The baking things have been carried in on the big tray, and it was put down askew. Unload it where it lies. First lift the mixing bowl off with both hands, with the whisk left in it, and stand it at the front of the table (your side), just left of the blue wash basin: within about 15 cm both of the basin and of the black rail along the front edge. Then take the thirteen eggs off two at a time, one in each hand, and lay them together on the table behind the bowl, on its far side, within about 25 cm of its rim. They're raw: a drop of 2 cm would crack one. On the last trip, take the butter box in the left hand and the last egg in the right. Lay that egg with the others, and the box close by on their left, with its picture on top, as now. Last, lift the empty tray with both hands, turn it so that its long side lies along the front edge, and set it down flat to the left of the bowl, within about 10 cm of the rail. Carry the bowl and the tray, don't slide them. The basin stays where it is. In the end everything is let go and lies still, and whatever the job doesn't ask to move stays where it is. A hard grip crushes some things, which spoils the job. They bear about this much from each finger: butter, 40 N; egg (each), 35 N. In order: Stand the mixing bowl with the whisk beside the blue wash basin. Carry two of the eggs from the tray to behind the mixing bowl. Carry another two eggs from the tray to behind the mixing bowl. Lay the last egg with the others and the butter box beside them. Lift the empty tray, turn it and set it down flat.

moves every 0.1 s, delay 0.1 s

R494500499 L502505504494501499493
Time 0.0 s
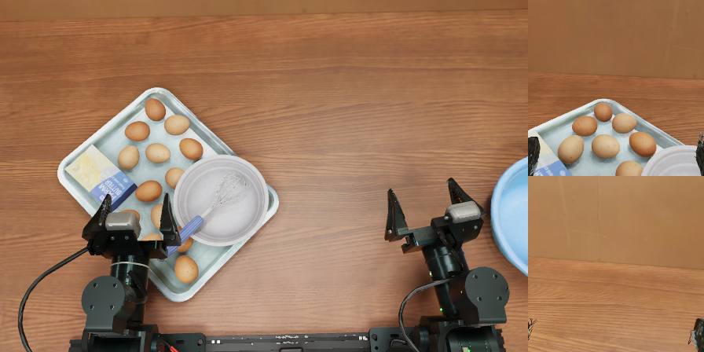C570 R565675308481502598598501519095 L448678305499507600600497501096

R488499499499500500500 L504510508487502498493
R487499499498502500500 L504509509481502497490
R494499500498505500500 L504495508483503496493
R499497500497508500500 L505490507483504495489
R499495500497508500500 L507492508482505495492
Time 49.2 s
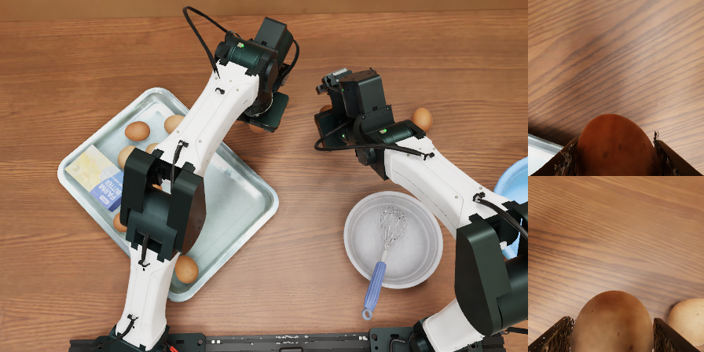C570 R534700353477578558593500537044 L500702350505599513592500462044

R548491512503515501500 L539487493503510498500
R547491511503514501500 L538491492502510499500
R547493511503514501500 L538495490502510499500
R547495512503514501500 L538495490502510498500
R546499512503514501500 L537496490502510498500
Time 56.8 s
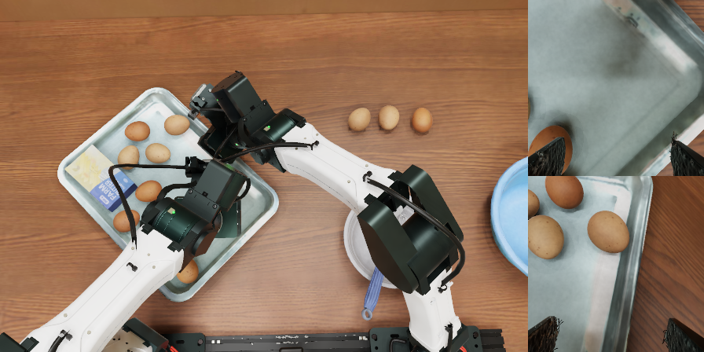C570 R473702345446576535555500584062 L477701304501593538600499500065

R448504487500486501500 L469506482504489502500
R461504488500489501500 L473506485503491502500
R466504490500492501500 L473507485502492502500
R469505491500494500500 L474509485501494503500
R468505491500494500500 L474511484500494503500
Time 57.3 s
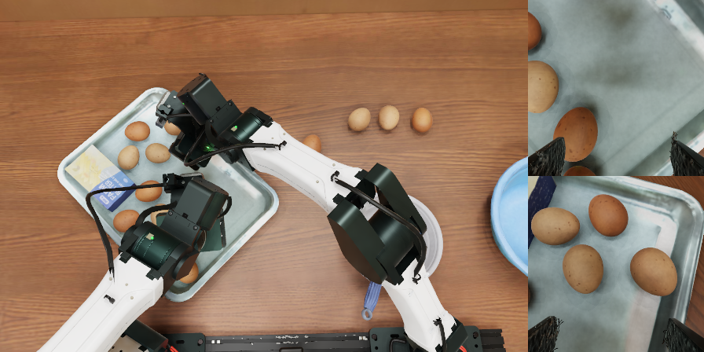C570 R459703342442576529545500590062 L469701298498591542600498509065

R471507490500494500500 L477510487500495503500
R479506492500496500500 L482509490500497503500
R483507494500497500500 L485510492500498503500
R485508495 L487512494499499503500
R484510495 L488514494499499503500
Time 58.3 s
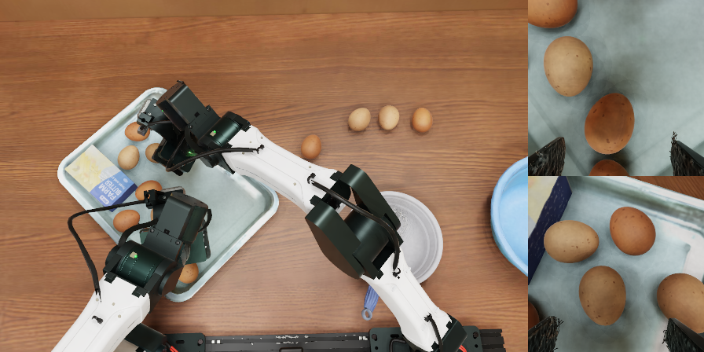C570 R450708341441577526541500591062 L462706294494591541599499515065

R488502497 L495506498
R488501497 L496506498
R489502497 L496506497
R489504496 L496506497
R492504496 L496504497
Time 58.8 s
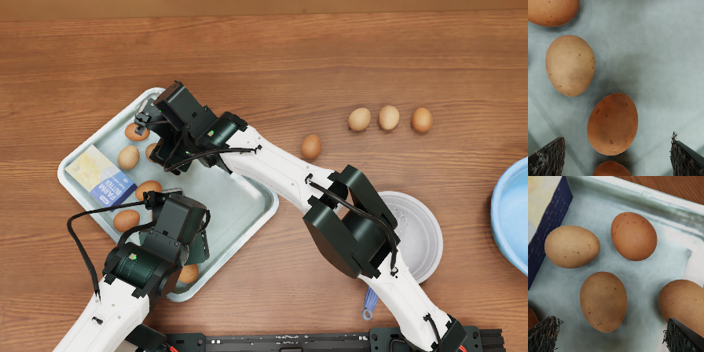C570 R449708341441576526540500592062 L461707294494591541599500515065

R495502498 L497502499
hold
R500498501
hold
hold
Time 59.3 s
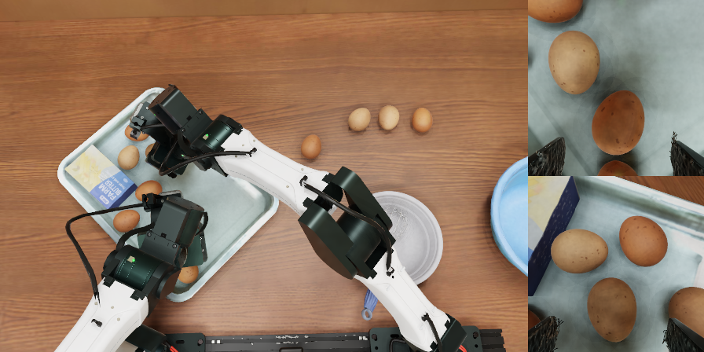C570 R447708340440576526539500592062 L460708294493591541599501515065

hold
R498509500 L500508502
R496518500 L500517503
R497518500 L499516500
R497522499 L498518498496500502500
R496520499 L499516501
R495518500 L498517501
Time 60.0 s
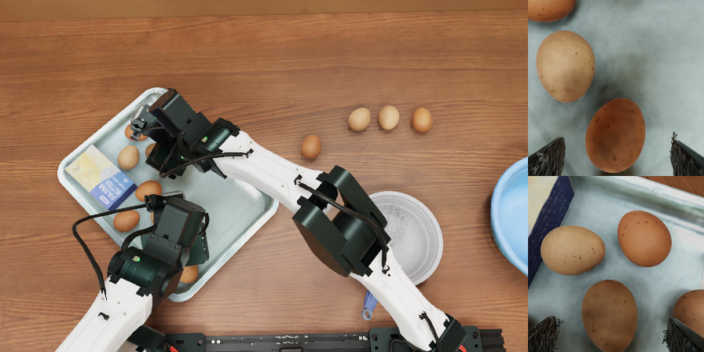C570 R446713341440576526540500592062 L461712295494590543599500515065

R495512500 L498513499
R494507501 L499511499
R493504501 L500510500
R494505501 L500511500
R495506500 L500509499
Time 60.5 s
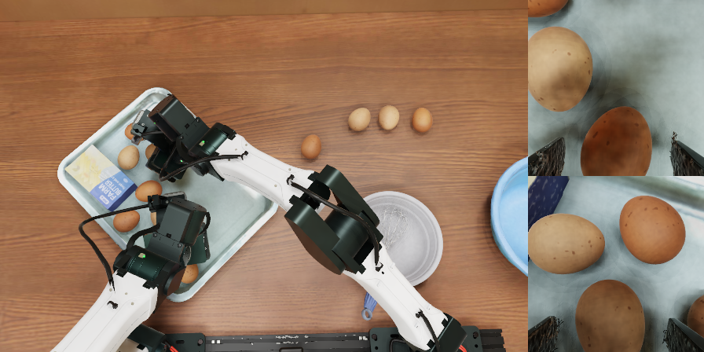C570 R445718341441576526540500592062 L460717296493590543599500515065

R495507501 L500510499499500500500
R494506502 L500510501
R495504501 L499509499
R496502500 L499506498
R497500500 L500504498
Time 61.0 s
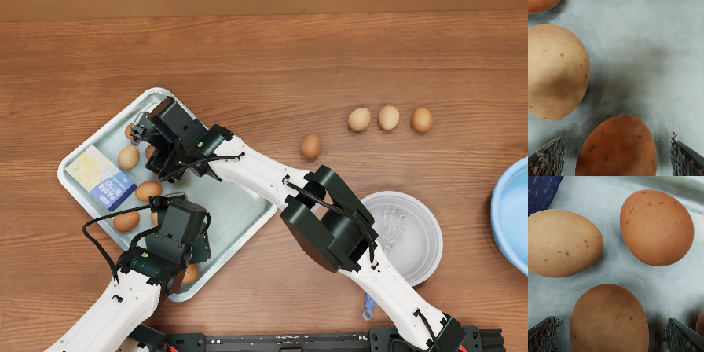C570 R444721341441577525540500592062 L460719297493590543599500516065

R497500500500499501495 L501503499498501500495
R497500500500499501495 L501503498498501500495
R497500500500499501494 L501503498498501500494
R498501499500499501494 L501502499499500499494
R498500499500499500494 L501501499499500499494
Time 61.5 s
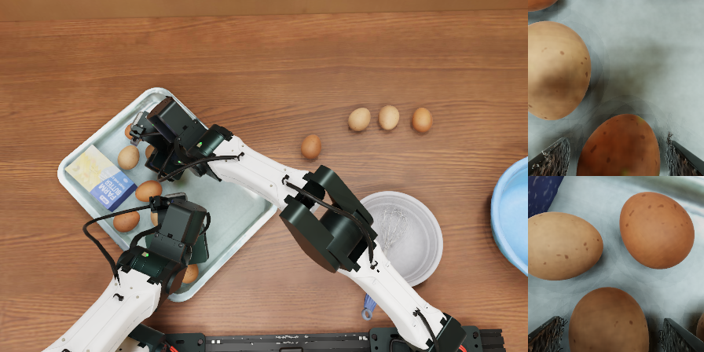C570 R443721342441576526540500592055 L460720297493590542599501515058

R499500498500499500494 L501501499499500499494
R500501498500499500494 L501500500500500500494
R501501498499500500494 L501500500500500500494
R501501498499500500494 L501500500500500500494
R501501498499500500494 L501500500500500500494
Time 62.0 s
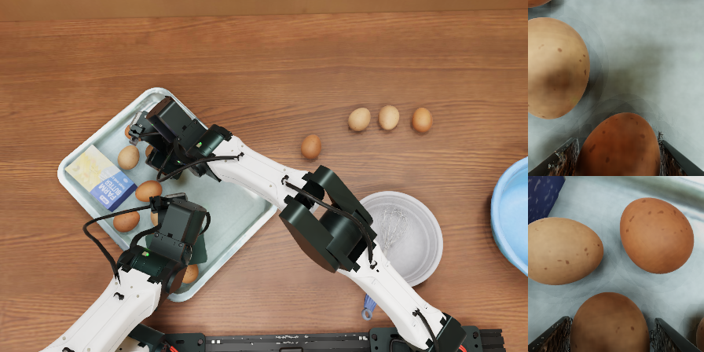C570 R443720342440576526540500592044 L460720296493591542599501515047

R501501499500500500494 L501499500500500500494
R501501499500500499495 L501499500500500500494
R501502498499500499495 L501499500500500500495
R501501499500500500507 L500499500500500500495
L500499501500500500507
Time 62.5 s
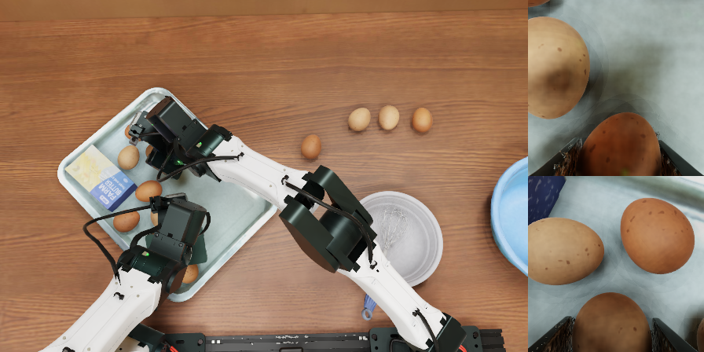C570 R443720342440576526540500592042 L460720296493591542599501515045

R501502499
R502501498
R501501498
R502502498
R502501499
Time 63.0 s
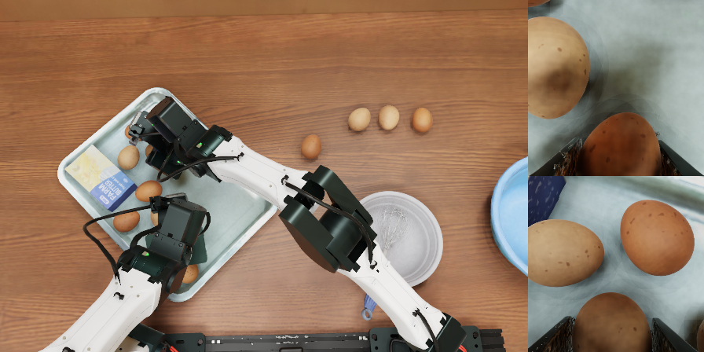C570 R442720342440575526540500592042 L460720296493591542599501515045

R502501498
R502501499
R502501499
hold
hold
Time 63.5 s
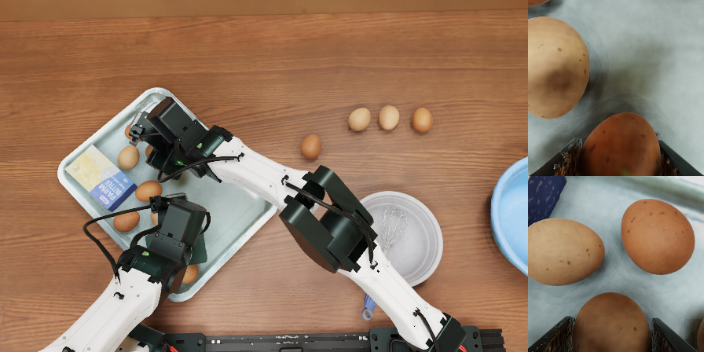C570 R443720342440575526539500592042 L460720296493591541599501515045

R499494501500500500500 L503492507504500498500
R496487503501500502500 L506484513507500497500
R490469508505500506500 L508472517509500496500
R485452512507500509500 L508461520511500496500
R493437512506501508500 L510451517508501497500
R500421513506502508500 L511446514505503498500
R498422515508502509500 L509460512505502498500
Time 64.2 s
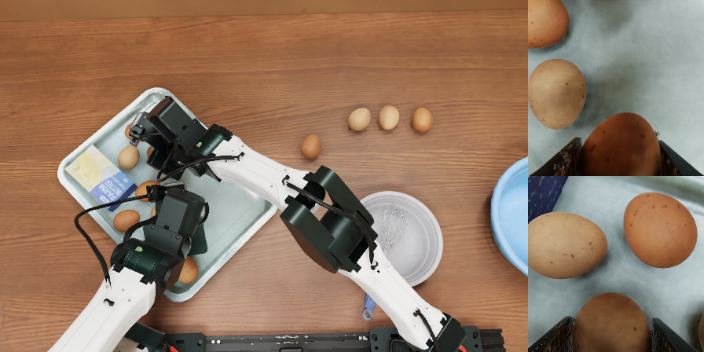C570 R444720340442578524539501592042 L462709300495589546599498515045

R493428519509502511500 L507477510506502498500
R504437519508503509500 L509486505502503499500
R520445517505505506500 L513483505501505500500
R533450516503507504500 L515481509501505499500
R541454518503509503500 L513484509501505500500
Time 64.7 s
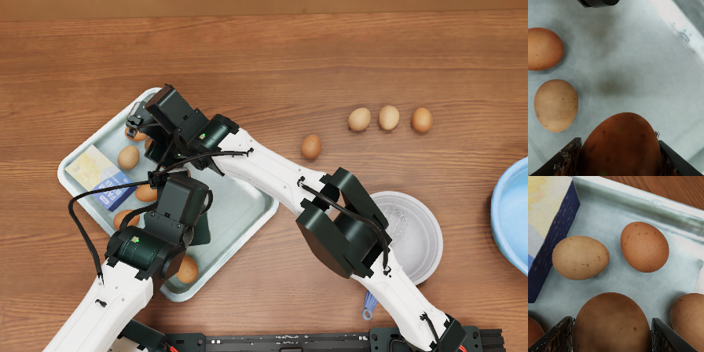C570 R447707340441576526540500591042 L465700303497588547599497511045

R543463517503509503500 L511489506500504500500
R544471514502509502500 L511491505500504500500
R543474513503509502500 L510492505501504500500
R541473515504509503500 L510493506501504500500
R541471517505509504500 L510494506500504500500
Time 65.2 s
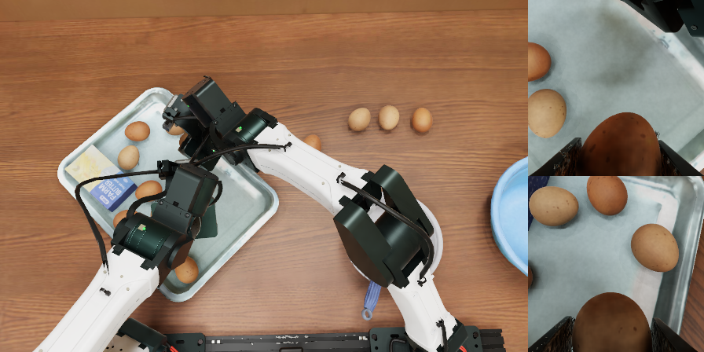C570 R465704340447580527548502588042 L469697305498589546600498507045

R542470518506510505500 L511494507500504500500
R542472518507510505500 L512494507500505500500
R542474518507510505500 L512494507500505500500
R542476518506509504500 L513495507500505500500
R543477518506509504500 L514495508500506501500
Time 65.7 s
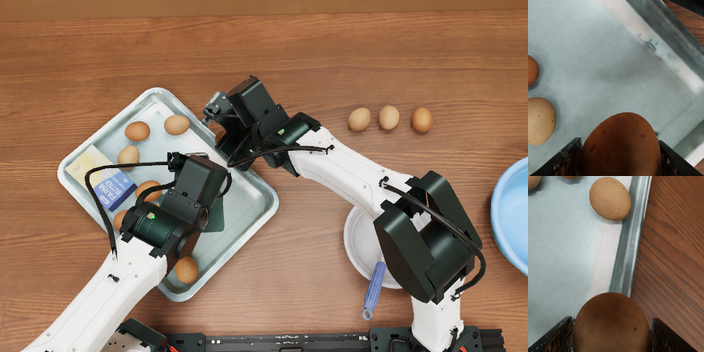C570 R483703340450580533557502582042 L472696307499590544600499503045

R542477518507509504500 L515496509500506501500
R541477517507509504500 L516496510499506501500
R541478516507508504500 L518496512499506500500
R541478516507508504500 L519496513500507500500
R541479516507507504500 L521496515501508500500
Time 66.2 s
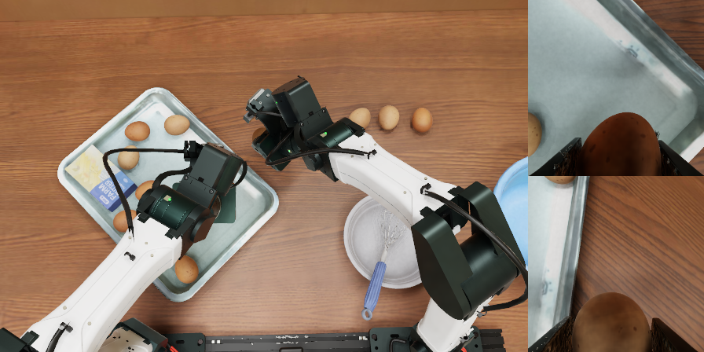C570 R502703342454580538567503575042 L477696311500591542600501497045

R541479515507506503500 L524496517501508499500
R540480515507506503500 L527496521502509499500
R540480515508505503500 L530496523502509499500
R540481515508505503500 L533496525502510499500
R541481514508505503500 L535497527502511498500
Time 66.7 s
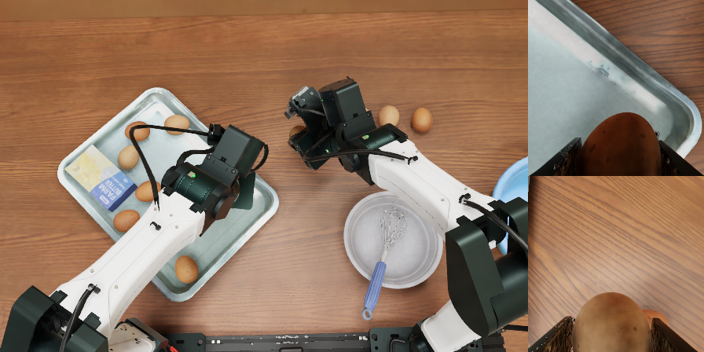C570 R520703343459580543575503566042 L486697318503592540599502488045

R539481514507505502500 L537497528502512498500
R536481514507504502500 L537498528502512498500
R533481513508503502500 L539498529502513498500
R531483511507503502500 L539498529502513498500
R529483511507502502500 L539498528502513498500
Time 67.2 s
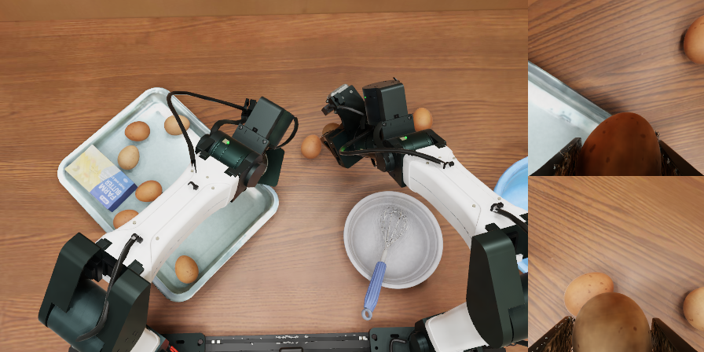C570 R535703344462580547580503559042 L499697329509592539597501475045

R526482513508502501500 L539498527502513499500
R524483512507502501500 L538499527502513499500
R522484512507502501500 L538500526501513499500
R521484512507501501500 L537501525501513499500
R520485511507501501500 L538501524501513499500
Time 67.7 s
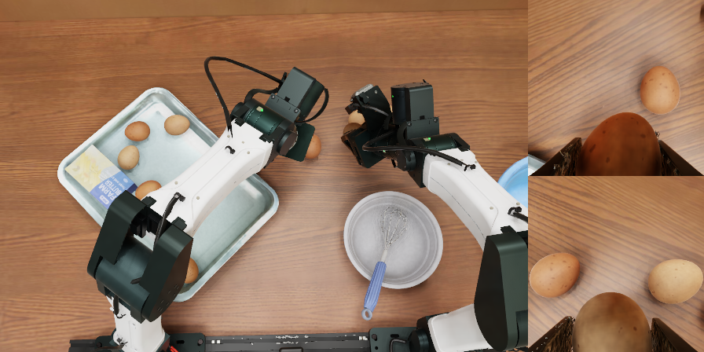C570 R545703344465580549584503555042 L513698342515591539592501462045

R519485512508501501500 L538502524501513499500
R519486512508501501500 L538503524500513499500
R521487512508501501500 L537507524500513499500
R524488512507501500500 L537510524501513499500
R527496513507501500500 L535517521501511499500
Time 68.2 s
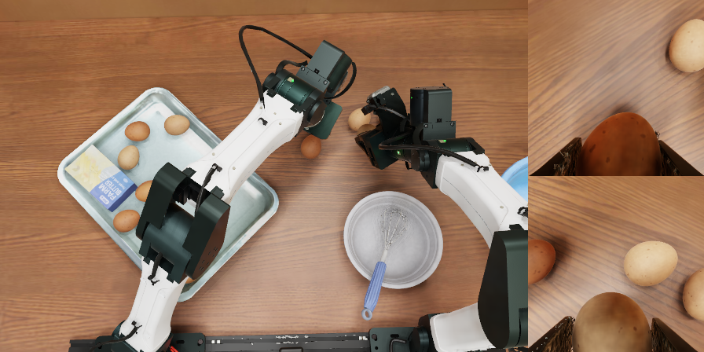C570 R553705344466579550585504552042 L527700353520591536586501450045

R528504513508501500500 L532523518500510499500
R520515511506500500500 L522530509500508500500
R511523508504499500500 L513532503500506500500
R505522507 L508527500500504499500
R505517507 L504527496499503500500
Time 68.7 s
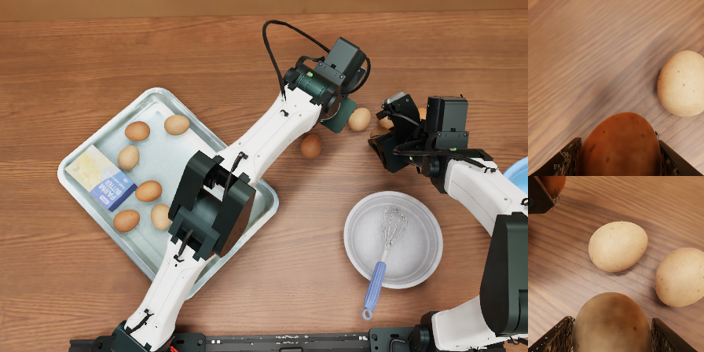C570 R560712345467577554587502550042 L535709360524590535582501442045

R505512509503500500500 L502530494498502501500
R505509510503500500500 L501529494498502501500
R505507510503500500500 L501526494498502501500
R505504510504500500500 L501522494498502501500
R504503510504499500500 L500520496
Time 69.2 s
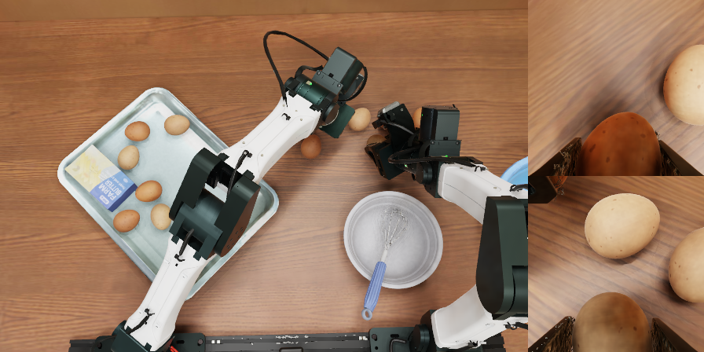C570 R559719345467578554587502550042 L535715360525590536581501442045

R502502510504499500500 L498519497
R501502510504499500500 L496519498498500500500
R500500510504498500500 L495519499
R501498510503499500500 L497517498
R502498509503499500500 L498514497
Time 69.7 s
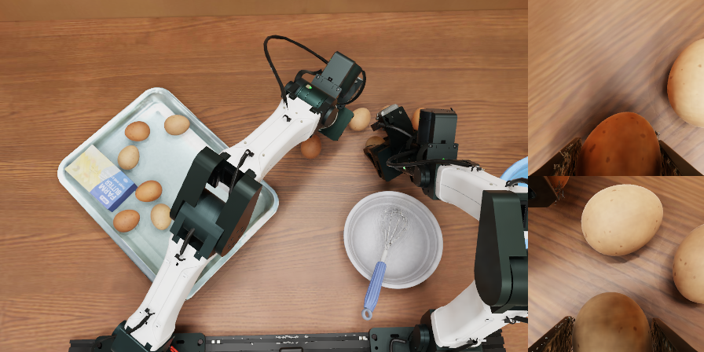C570 R559721345467577554587502550042 L535718360525590536581501441045

R502498509503499500500 L498513497
R502498509503499500500 L498513497
R502498509 L498512497
R502498508 L498512497
R502498506 L498510498
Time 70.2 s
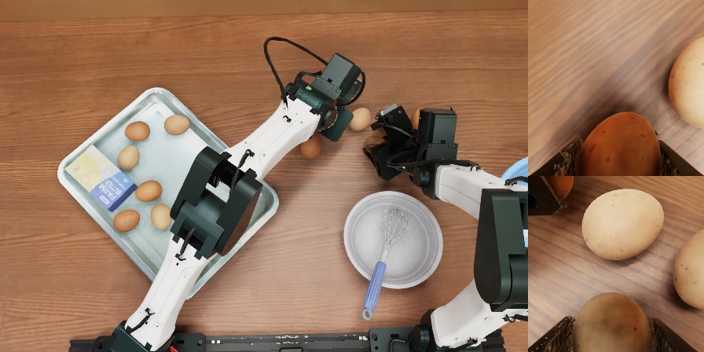C570 R559721346466576555586502551042 L535719360525590535581501441045

R502498506 L498506499
R502498505 L499502500
R502498504
R502498502
R502498502
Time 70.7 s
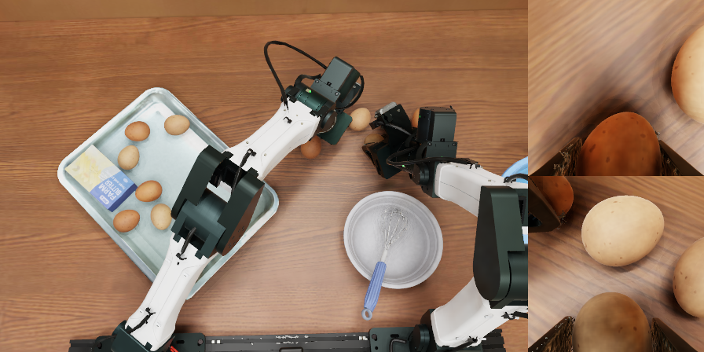C570 R559721347465576555585501552042 L535721359525591534581500441045

R502498502
R502498502
R502499502
R502498502
R501498501
R501499501
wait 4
R500499501500500500514 L500500500500500500514
R500499501500500500509 L500500500500500500509
hold
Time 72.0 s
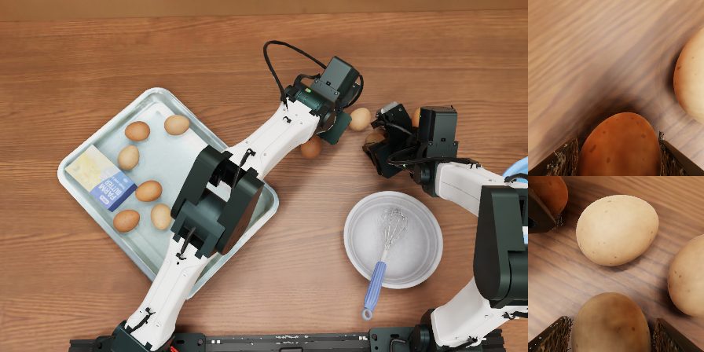C570 R559721347466576556586501551050 L535721359525591534581500441053

hold
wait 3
R499490504503500500500 L502492504502500499500
R499481509506500500500 L505484508504500498500
R500465513509500500500 L509467513507500496500
R500450516511500500500 L513451519510500493500
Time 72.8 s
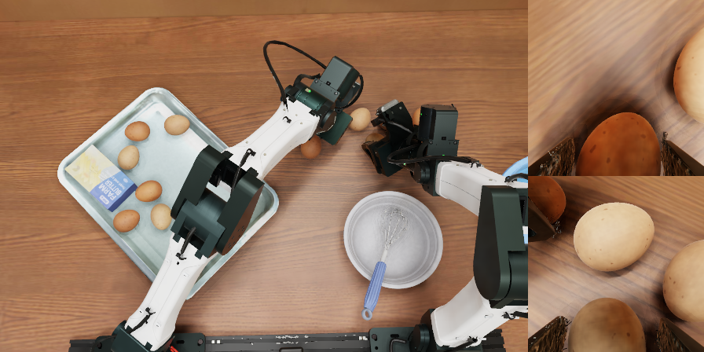C570 R560719348466575557586500551052 L535721359525591534581500441054

R493439509508499500500 L505437515508500495500
R486438500504499500500 L493432507504500498500
R476453491501499500500 L480438501502500499500
R466466486500498500500 L474441500503501498500
R461484480497499501500 L469452495502501499507
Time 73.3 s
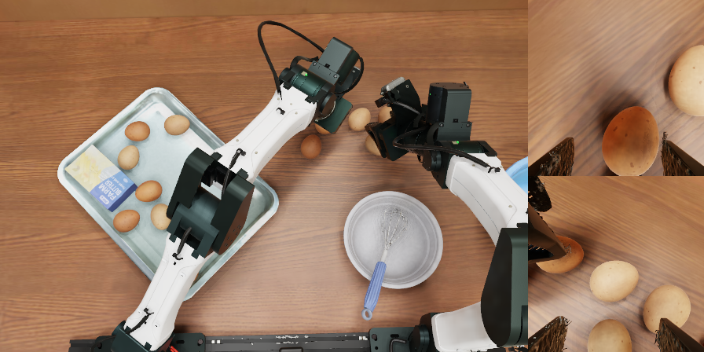C570 R556700349466573560585496553052 L532709361524591534581500442054

R462492478495500501500 L464467488500502501507
R463496477495501500500 L463481484497502502500
R464499476495501500500 L462487483496502503500
R464500476496501499505 L463486484496502502500
R464502475495502499505 L463483485498502501500
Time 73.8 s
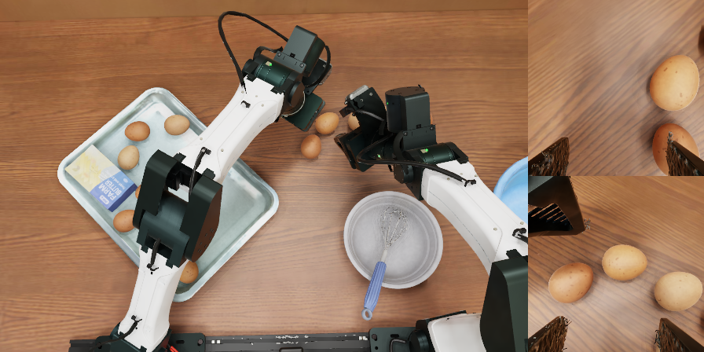C570 R540698342464576554582498557052 L516704357521593530581500442060

R464503476496502499500 L464482487499503501500
R464502478497502500500 L465482488
R464501479498502500510 L465483490500503500500
R464501480498502500510 L466484490
R464501481498502499505 L466485491500503500500
